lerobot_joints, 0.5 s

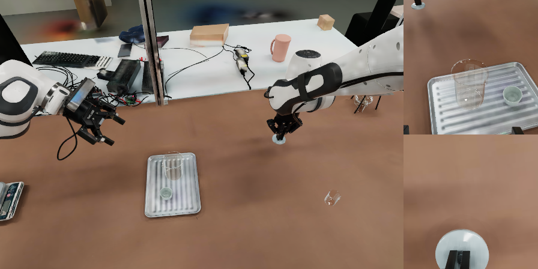R joints 26 28 -17 -114 13 141 7, 600 -428 74, 0 0 -100, -10 -100 0, 9. L joints 31 70 -71 -87 12 121 87, 613 151 199, -28 -74 -61, -93 36 0, 88. Camera 0 0 810, 67 -13 -73, -20 -98 0
{"right_j1.pos": 25.9, "right_j2.pos": 28.2, "right_j3.pos": -17.1, "right_j4.pos": -114.2, "right_j5.pos": 13.5, "right_j6.pos": 141.0, "right_j7.pos": 6.7, "right_grip.pos": 10, "left_j1.pos": 30.6, "left_j2.pos": 69.8, "left_j3.pos": -70.9, "left_j4.pos": -86.7, "left_j5.pos": 12.0, "left_j6.pos": 121.2, "left_j7.pos": 87.1, "left_grip.pos": 100}

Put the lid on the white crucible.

{"right_j1.pos": 32.1, "right_j2.pos": 26.3, "right_j3.pos": -16.0, "right_j4.pos": -116.8, "right_j5.pos": 11.9, "right_j6.pos": 142.1, "right_j7.pos": 15.1, "right_grip.pos": 0, "left_j1.pos": 30.6, "left_j2.pos": 69.8, "left_j3.pos": -70.9, "left_j4.pos": -86.7, "left_j5.pos": 12.0, "left_j6.pos": 121.2, "left_j7.pos": 87.1, "left_grip.pos": 100}
